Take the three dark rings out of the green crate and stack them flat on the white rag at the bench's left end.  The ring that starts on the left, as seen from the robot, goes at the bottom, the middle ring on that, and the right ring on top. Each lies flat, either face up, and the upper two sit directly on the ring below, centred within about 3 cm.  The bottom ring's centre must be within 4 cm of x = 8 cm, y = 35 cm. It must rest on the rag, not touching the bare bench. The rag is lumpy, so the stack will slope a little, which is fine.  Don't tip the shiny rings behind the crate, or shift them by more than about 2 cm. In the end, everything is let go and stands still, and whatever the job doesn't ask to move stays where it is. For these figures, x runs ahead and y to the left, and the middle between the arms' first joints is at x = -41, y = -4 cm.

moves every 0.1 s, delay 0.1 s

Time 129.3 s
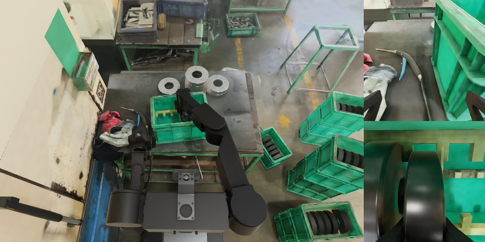C559 R503780427502599488401501488031e536706368 L447774394502536593600501498099e433787278

R497500499
hold
hold
R499500500500500500505
hold
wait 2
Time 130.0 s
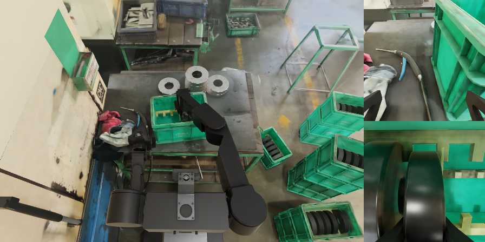C559 R503780427502599488401501488031e537706368 L447774394502536593600501498099e433787278

hold
hold
hold
hold
hold
hold
hold
R501500500500500500490
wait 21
R500493504501501501490
R500486507502501501490
R501487507
R500487506
R500487506
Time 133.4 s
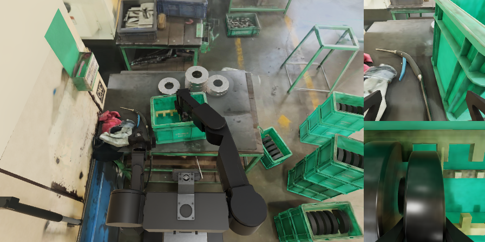C559 R503780427502599488401501488031e537705368 L447774394502536593600501498099e433787278

R499487506
R499487507
R500487507
R502488508
R502488508
R501488508
R502489508
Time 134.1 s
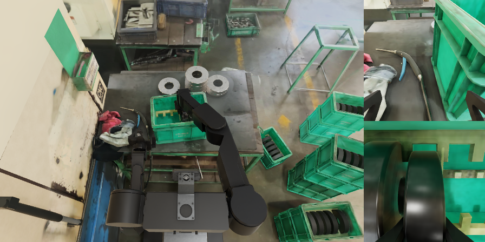C559 R503780427502599488401500487031e537705368 L447774394502536593600501498099e433787278

R501489507
R502489507
R501489507
R501489507
R501490507
R501489507
R501490506
R501490506
R500490506
R500490506
R501490506
R501490506
R501490506
R501490506e505500501
R500490506
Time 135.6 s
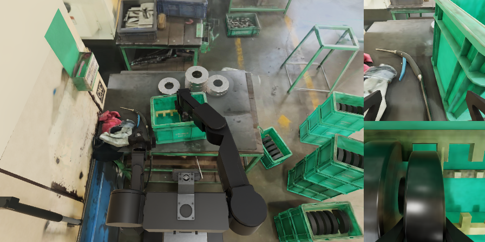C559 R503779427502599489401500487031e537705368 L447774394502536593600501498099e433787278

R500492505
R501494503
R501494503
R501494503
R501494503
R501494502
R501494503
R500494502
R500494502
R500494502
R499494502
R499494502
R499491501e505497501
R499485501e510497502
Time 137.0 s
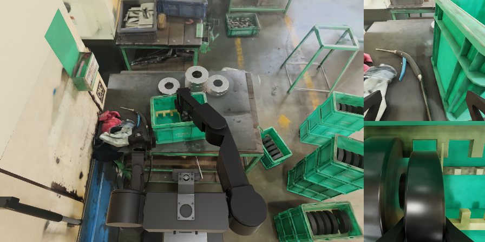C559 R502778428502599490401500488031e538706368 L447774394502536593600501498099e433787278

R499482500e512497502
R500500500500500500490
R500500500500500500490
R503508499
R504511500
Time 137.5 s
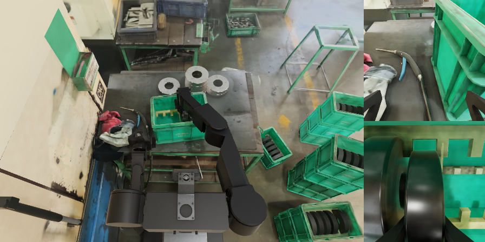C559 R503778428501599490401500488031e539707368 L447774394502536593600501498099e433787278

R505516500
R506519499
R505523500
R506522498499502498490e490509497
R507522495
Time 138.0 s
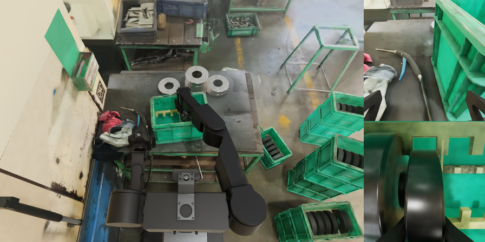C559 R502779429501599489401499488031e536708368 L447774394502536593600501498099e433787278

R506522494
R505522493
R505522493
R503518490e504508500
R501512483496499499490e511502502
R499509478494497498490e514500503
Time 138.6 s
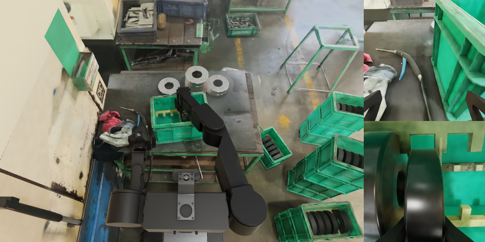C559 R502779430500600491401499490031e536707368 L447774394502536593600501498099e433787278

R500510481495497498490e510503501
R499510486496498499490
R499511488496498499490
R499511489496498499490
R499511489496498499490
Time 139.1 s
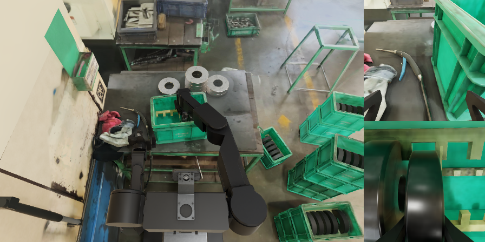C559 R502779427501599490401500488031e538705368 L447774394502536593600501498099e433787278

R500511490496499499490
R499511491
R500511491
R499511491
R498510492
R499510492
R499510492
R499511492
R499510492
R499510492
R499511492
R498500497499499500490
R498489503501499500490
R498490503
R498490504
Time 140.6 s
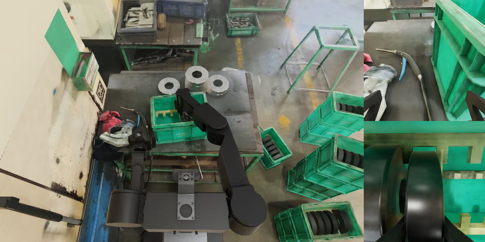C559 R503779426503599487401501487031e538705368 L447774394502536593600501498099e433787278

R499490506
R499490506
R498490506
R498490506
R498490506
R499490506
R499490506
R498490506
R498490506
R499490506
R499490506
R498490506
R498490506
R499490506
R499490506
R499490506
R499491506
R499491506
R499490506
R500491506
R500490506
R499490506
R498490506
R499490506
R500490506
R499491506
R498490506
R499490506
R501491506
R500491506
R498491505
R499491506
R499491506
R500491506
R501491506
R500491506
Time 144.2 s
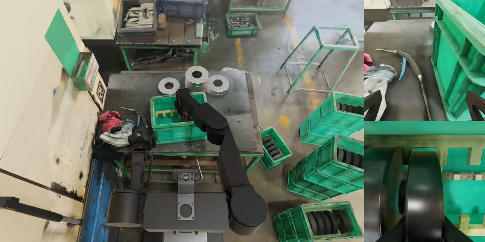C559 R502779426503599487401501487031e538705368 L447774394502536593600501498099e433787278

R500491505
R501491506
R500491505
R500491505
R500491505
R499490505
R499491505
R499491505
R499490505
R499491505
R499491505
R499490505
R499491505
R499491505
R500491505
R500491505
R499491505
R499491505e504502501
R499491505
R498493504
R500492505e501497500
R499492505
R499492505
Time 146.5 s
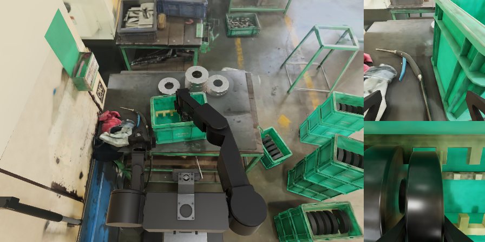C559 R502778426503599488401502487031e539706368 L447774394502536593600501498099e433787278

R500491505e502497501
R501492505
R500492505
R500494504
R500494504
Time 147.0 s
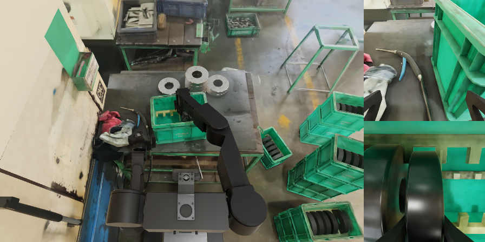C559 R502778426503599488401501487031e539706368 L447774394502536593600501498099e433787278

R500494504
R500494504
R500494504
R500494504
R499494504
R499494504
R500494504
R501494504
R500492504e502497501
R499490504e503496501
R499489504e503496501
R499490504e503496501
R499491504
R499492504
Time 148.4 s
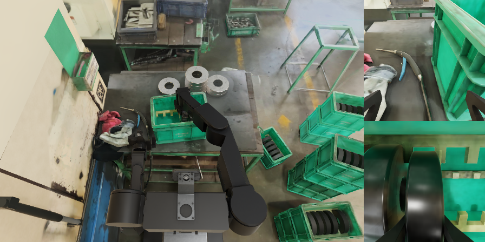C559 R502777426503599488401501487031e540706368 L447774394502536593600501498099e433787278

R499492503
R499492503
R499492504
R499492504
R499492504
R499492504
R499492504
R499492504
R499492504
R499492504
R499492504
R499490503e505496501
R499485502503500501490e512496502
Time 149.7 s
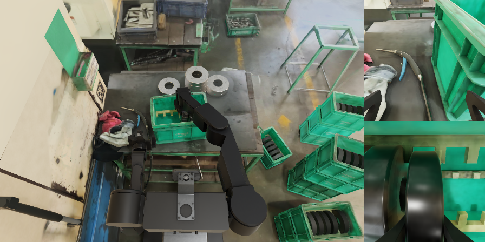C559 R502777426503599488401501487031e540706369 L447774394502536593600501498099e433787278

R499484502504500502490e516496502
R498486502503499502490e511496502
R498489504
R498490504
R498490504
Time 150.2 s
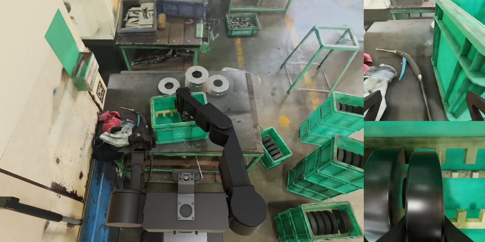C559 R503775426502599489401501487031e544706369 L447774394502536593600501498099e433787278

R498490504
R498490505
R498490505
R498490505
R498490505
R498490505
R499490505
R499490505
R498490505
R498490505
R498490505
R499490505
R499490505
R498490505
R498490505
R498490505
R499490505
R498490505
R498490505
R498490505
R499489504e505496501
R499485502503500501490e511498501
R498484501504500501490e513498501
R499488501503499502490e511498501
R499492502
R498493503
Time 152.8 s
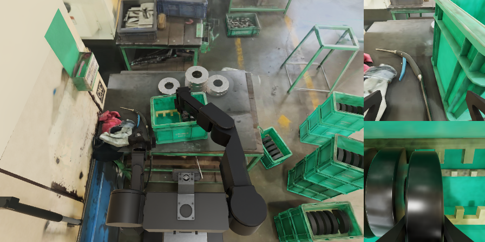C559 R503772425503600491401502488031e547707369 L447774394502536593600501498099e433787278

R498493503
R498493503
R498493503
R498493503
R498493503
R498493503
R498493503
R498493503
R498493503
R498493503
R498493503
R498490502e505498501
R498485501504500502490e512498501
R499483500504500503490e516498501
R499487501503499503490e512498501
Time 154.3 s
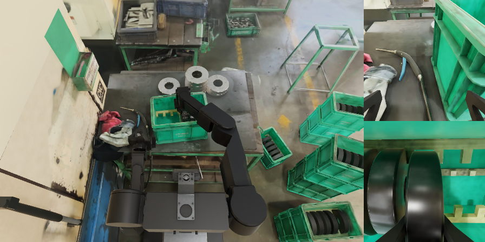C559 R503771425503600493401502488031e548707369 L447774394502536593600501498099e433787278

R498490502502499502490
R497492503
R497492503
R498492503
R498492503
R497492503
R498492503
R498492503
R498492503
R497492503
R498492503
R498492503
R498492503
R497489502503499502490e505498500
R497484501505499502490e510498500
R496481500505499502490e512498500
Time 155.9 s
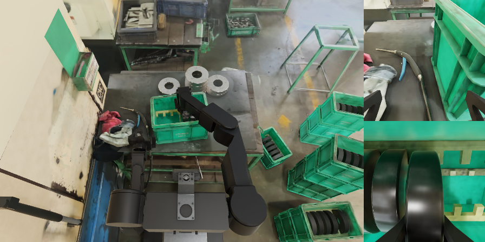C559 R503769424502600494401501488031e551707369 L447774394502536593600501498099e433787278

R497485501504499502490e508498500
R497489503503499502490
R497491503502499502490
R497491503502499502490
R497491504502499502490
R497491504502499502490
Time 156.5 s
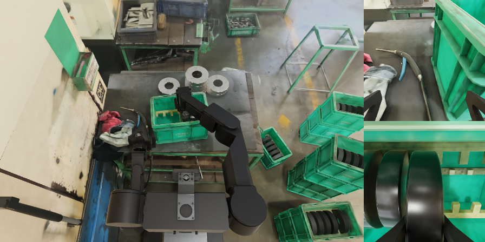C559 R503767423502600496401502487031e553707369 L447774394502536593600501498099e433787278

R497491504502500502490
R497491504502500502490
R497491504502500502490
R497491504502500502490
R497491504502500502490
R497491504502500502490
R497491504502500502490
R497491504502500502490
R497488503503500502490e505498500
R497483501505501503490e511498500
R497481499506500503490e514498500
R497485500505498503490e511498500
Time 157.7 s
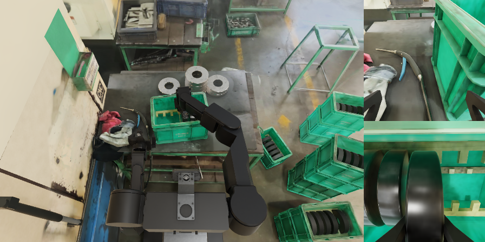C559 R503766423502600498401502488031e554707369 L447774394502536593600501498099e433787278

R496488502503498503490
R496490503502499503490
R496490504503500502490
R496490503502500502490
R496490503502500503490
R496490504503500503490
R496490503503500502490
R496490503502499502490
R496490503502499502490
